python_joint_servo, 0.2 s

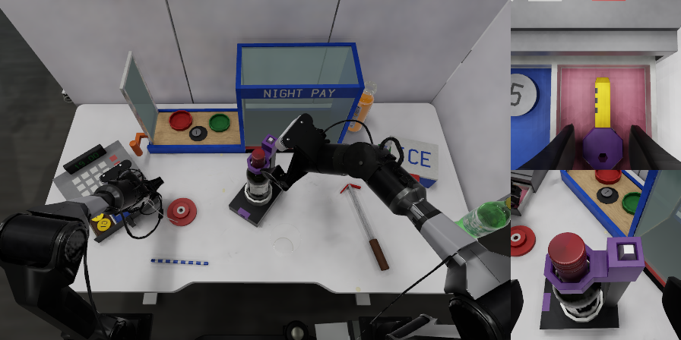R joints 27 91 -70 36 36 -52, 351 -48 253, 42 63 -65, 83 -56 -1, 99. L joints -9 104 -46 45 25 -88, 341 327 29, 31 26 -91, 65 -76 1, 37. Camera -4 -9 855, 47 2 -88, 2 -100 -1
right.servo_j([0.469, 1.584, -1.220, 0.629, 0.636, -0.912])
right.gripper.move(0.099)
left.servo_j([-0.152, 1.813, -0.796, 0.782, 0.441, -1.541])
left.gripper.move(0.037)

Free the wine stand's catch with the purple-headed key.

left.servo_j([-0.149, 1.831, -0.802, 0.779, 0.436, -1.537])
left.gripper.move(0.036)
